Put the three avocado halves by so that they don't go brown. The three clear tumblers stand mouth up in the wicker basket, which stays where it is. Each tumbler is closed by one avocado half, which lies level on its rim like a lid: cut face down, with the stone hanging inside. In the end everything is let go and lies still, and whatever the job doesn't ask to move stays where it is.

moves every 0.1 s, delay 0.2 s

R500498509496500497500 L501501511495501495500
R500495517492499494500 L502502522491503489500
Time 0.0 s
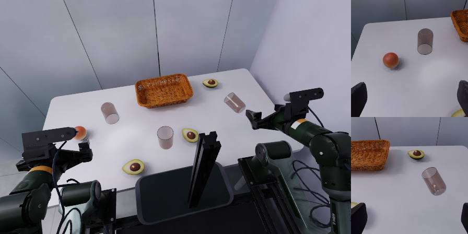C552 R572614348478548585597502524100 L423613316481551584598504519100

R502495538484497488500 L513505544484505484500
R503493555480496485500 L524505561481505483500
R506502567479495484495 L526509553481505486500
R505503549487496488495 L531507543489504491500
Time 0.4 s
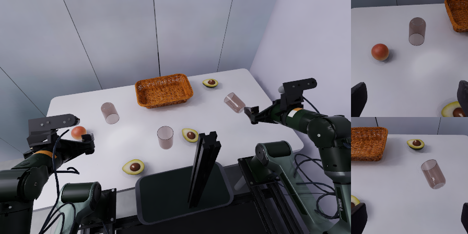C552 R572615354480561576597499526100 L425616324491565575599496515100

R504501528495497494500 L526502527496501496500
R502505534492496495500 L534504535495501498500
R507518549486495493500 L548512538493501499495
R510530562482494491500 L563521538490505500495
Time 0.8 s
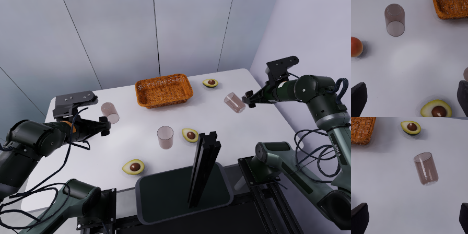C552 R573617367486575564595492531096 L433619335502577564599489509100

R514541561482493492500 L573527529493507501500
R514547557482493493500 L576529522495507502500
R516553550483493495500 L577532510497507502500
R516556545484493496500 L577533502497507503500
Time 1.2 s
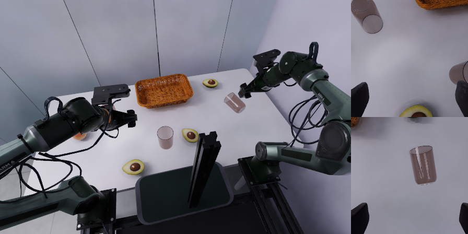C552 R576628385489590543592492539096 L453628346503584554600493505096

R515553536487494497500 L570532494499507502500
R513549529489495498500 L563530489499507502500
R510538520493497499500 L548524489500506501500
R508528515495497500500 L536518491501504500500
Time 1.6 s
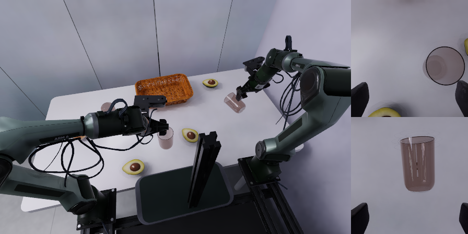C552 R581647397491597523588497547096 L476640345502587549600499496096

R506515510 L521509495
R503507508 L512503499
R502502506 L507499501
R502500506 L505499502
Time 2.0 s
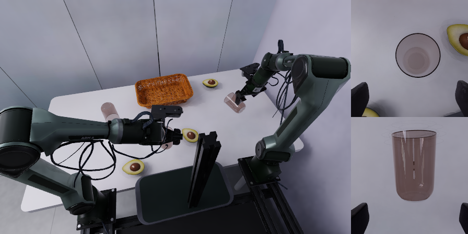C552 R583656400490598515586501551096 L486646342503587549600501492096

R502500506 L505499502
R502500505 L504499501
R501500504 L504499501
R500500503 L503499501
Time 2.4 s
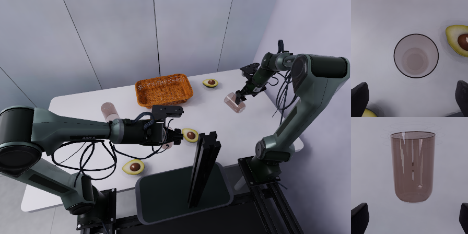C552 R583656401490598516586501551096 L487646342504587550600500492096

R500500501 L501500500
hold
hold
hold
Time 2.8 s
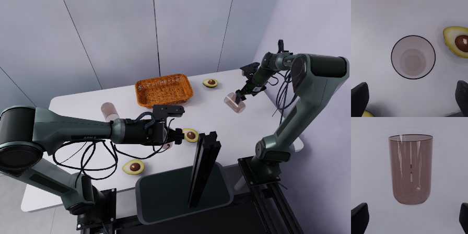C552 R583656402490598516586500550096 L488646343504587550600500492096

L500506505
L501513510
L502525518
L501534524500500501500
L499537524
L498536522
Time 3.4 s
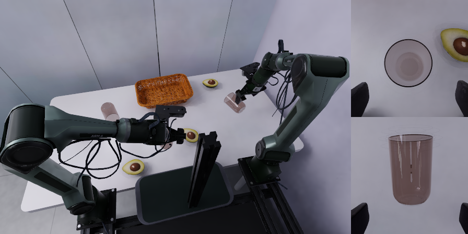C552 R583656402490598516586500550096 L490650346505586550600499490096

L498529517
L497523512
L496514507
L495508503
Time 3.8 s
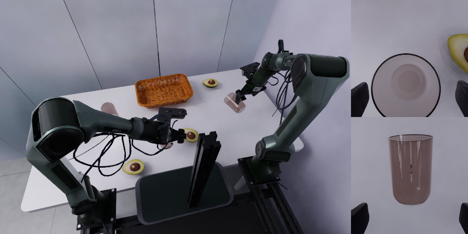C552 R583656402490598516586500550096 L491661353505586550599500490096

L495504501499499501495
L494503500499498502495
L494503500499499502490
L494502501499499501490
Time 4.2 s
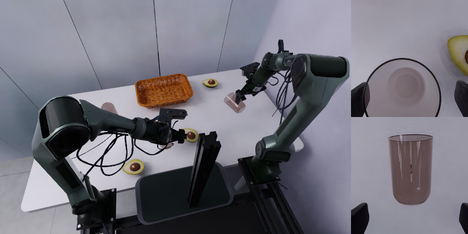C552 R583656402490598516586500550096 L491663354506586550599499489093

L494502501499498501490
L495501500499499501490
L497501499499499501490
L498501499499499501490
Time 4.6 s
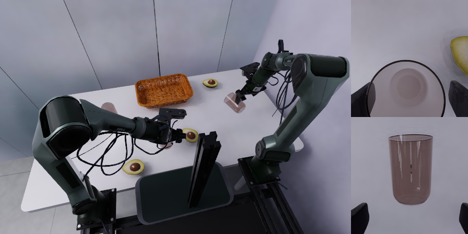C552 R583656402490598516586500550096 L491663354506586550599500490079

L499500499500499500490
L499500500500500500490
L500500500500500500490
L500500500500500500495
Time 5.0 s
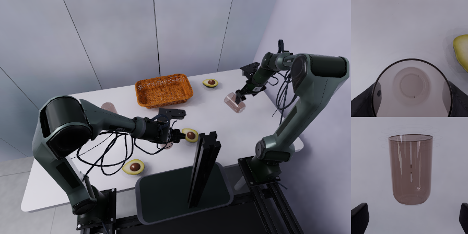C552 R583656402490598516586500550096 L490663354505587549600500490068

L500500500500500500495
L500500500500500500495
L500500500500500500505
hold
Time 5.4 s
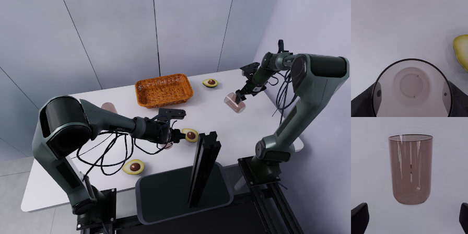C552 R583656402490598516586500550096 L490663354505587549600500490067

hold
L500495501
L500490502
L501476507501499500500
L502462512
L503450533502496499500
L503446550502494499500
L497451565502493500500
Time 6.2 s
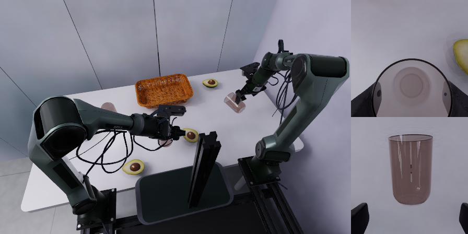C552 R583656402490598516586500550096 L490658356502587549600502492067

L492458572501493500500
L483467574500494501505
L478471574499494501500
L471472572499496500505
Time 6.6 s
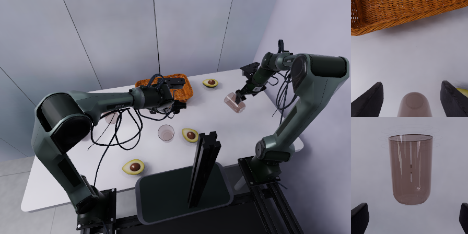C552 R583656402490598516586500550096 L489643377499586550600501501062

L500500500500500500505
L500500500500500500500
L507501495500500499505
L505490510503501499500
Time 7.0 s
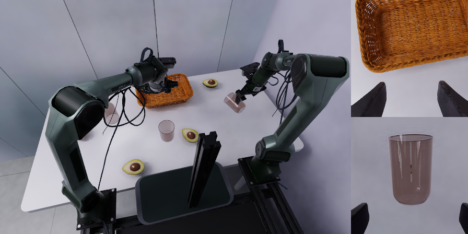C552 R583656402490598516586500550096 L482639392494588548600503507056

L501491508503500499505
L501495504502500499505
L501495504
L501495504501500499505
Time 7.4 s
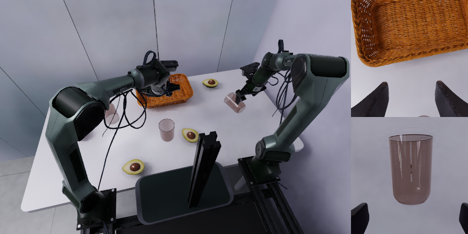C552 R583656402490598516586500550096 L483639391495588548600502507050

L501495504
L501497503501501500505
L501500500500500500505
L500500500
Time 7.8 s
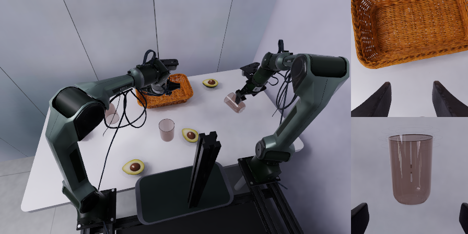C552 R583656402490598516586500550096 L483638392495587549600502507044

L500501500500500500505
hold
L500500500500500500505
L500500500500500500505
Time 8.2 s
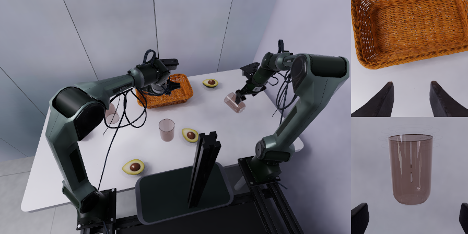C552 R583656402490598516586500550096 L484638392496587549600501507039

hold
L500500500500500500505
hold
L500500500500500500505
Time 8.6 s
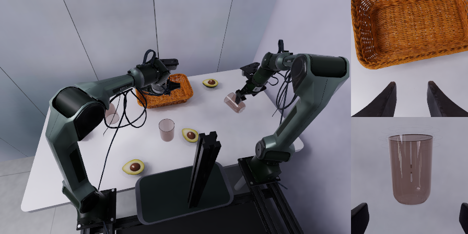C552 R583656402490598516586500550096 L484638392496587549600501506033

L500500500500500500505
hold
L500500500500500500505
hold
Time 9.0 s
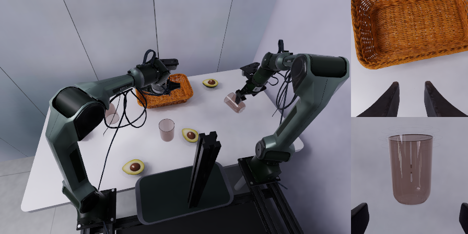C552 R583656402490598516586500550096 L484638392496587549600501506027

L500500500500500500505
L500500500500500500505
hold
L500500500500500500505
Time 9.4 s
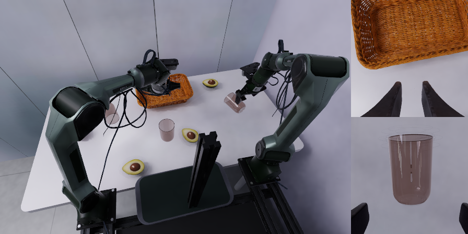C552 R583656402490598516586500550096 L484638392496587549600501507021

hold
L500500500500500500505
L500500500500500500505
hold
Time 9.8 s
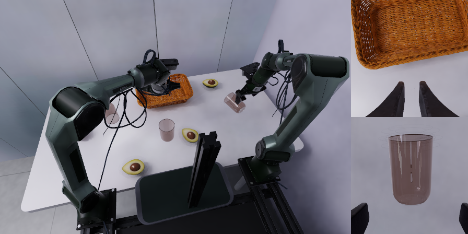C552 R583656402490598516586500550096 L484638392496587549600501507015

L500500500500500500505
hold
L500500500500500500505
L500500500500500500505
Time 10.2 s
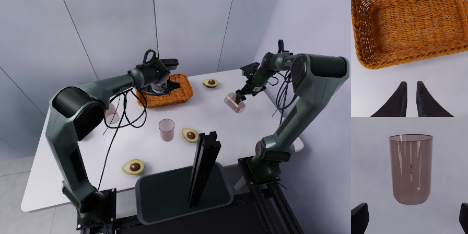C552 R583656402490598516586500550096 L484638392496587549600501507009

hold
L500500500500500500505
hold
L500500500500500500505
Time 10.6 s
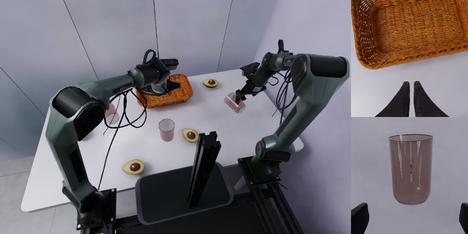C552 R583656402490598516586500550096 L484638392496587549600501507005

L500500500500500500505
hold
hold
L504501491500501500500
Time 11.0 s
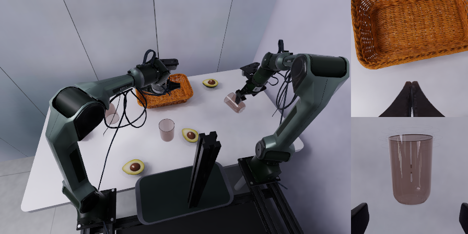C552 R583656402490598516586500550096 L484638392495587549600502507000

L508502481500502500500
L513505462501504500540
L520503448502506499540
L520503439503508498540
L518505435504508497540
L512506440504508496540
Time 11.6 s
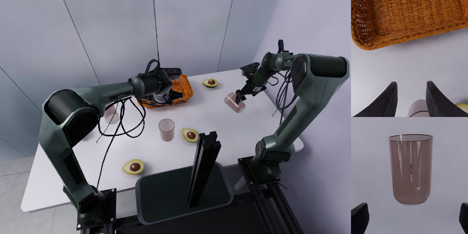C552 R583656402490598516586500550096 L486641380496588548600503503038

L507506447503507496535
L504504461503506497519
L502502471502505497507
L502500484502503498500
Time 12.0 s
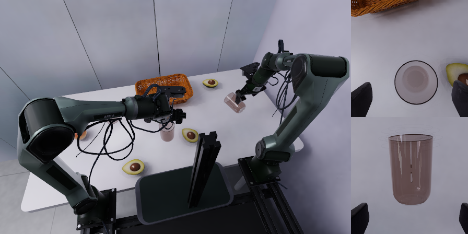C552 R583656402490598516586500550096 L489643360501587550600502494091

L502498492502502498500
L502497497
L502497498
L502497498
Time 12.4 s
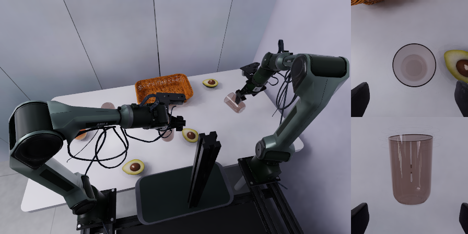C552 R583656402490598516586500550096 L489644355503586550600501492094

L502497498
L502498499
L501498499
hold
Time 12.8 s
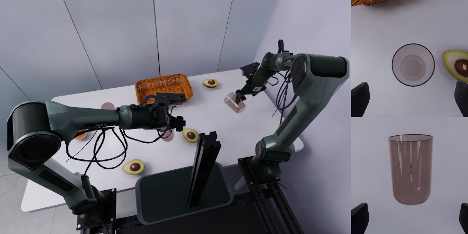C552 R583656402490598516586500550096 L489644355504586551600500491094

hold
hold
hold
L501508503
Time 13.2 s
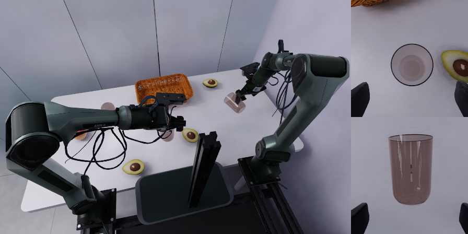C552 R583656402490598516586500550096 L490643355505586552600499491094

L501515507499499501500
L502528515
L502539523
L501542525
L500540523
